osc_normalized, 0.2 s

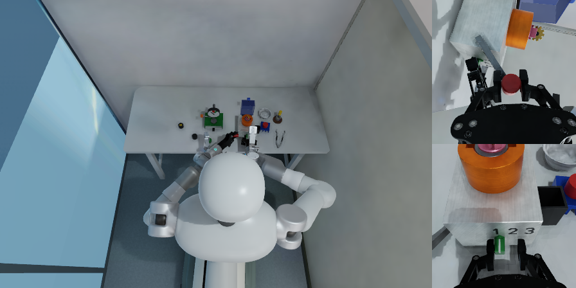R 556 -118 31, 85 2 -53, 3 -100 0, 27. L 533 -34 94, 75 -63 -19, 26 2 97, 20. Camera -165 26 1303, 46 3 -89, 7 -100 0

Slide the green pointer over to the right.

[0.003, -0.042, 0.002, 0.000, 0.000, 0.000, 0.20, 0.003, 0.002, 0.000, 0.000, 0.000, 0.000, 0.76]
